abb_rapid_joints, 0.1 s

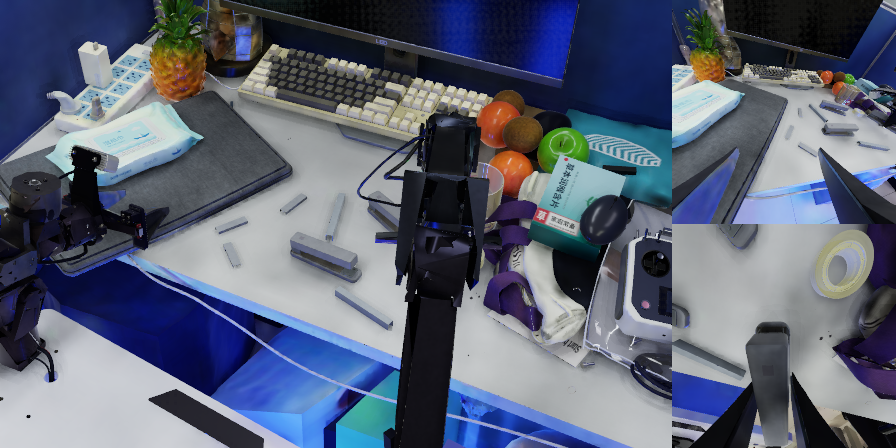R joints 24 123 103 -69 0 -5, 382 -132 53, -3 -1 -100, 48 -88 -1, 27. L joints -5 2 2 -13 3 -11, 238 271 118, 96 -15 -26, -9 -97 21, 88. Camera -461 -510 1024, 61 39 -69, 54 -84 0
T_ROB_R: MoveAbsJ [24.4,123.3,103.5,-69.2,0.0,-4.6], vmax, fine, tool0;
T_ROB_R: g_MoveTo 26.7;
T_ROB_L: MoveAbsJ [-5.4,1.9,1.9,-12.7,3.5,-10.9], vmax, fine, tool0;
T_ROB_L: g_MoveTo 87.8;

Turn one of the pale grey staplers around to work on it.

T_ROB_R: MoveAbsJ [24.3,122.8,103.4,-69.1,0.0,-4.6], vmax, fine, tool0;
T_ROB_R: g_MoveTo 16.8;
